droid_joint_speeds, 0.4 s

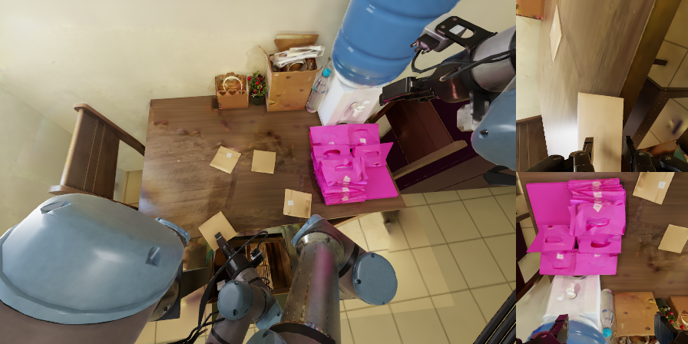R joints 46 -127 110 -95 -71 -40, 372 -367 443, 49 -2 -87, 0 100 -2, 88. L joints -31 -73 143 -103 -67 -256, 147 99 1, 72 48 -50, -41 -28 -87, 35. Camera 71 -7 769, 40 -7 -91, -9 -100 3

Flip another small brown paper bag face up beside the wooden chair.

[0.00, 0.00, 0.00, 0.00, 0.00, 0.00, 0.00, 0.00, -0.04, -0.01, 0.05, 0.00, 0.00, 1.00]
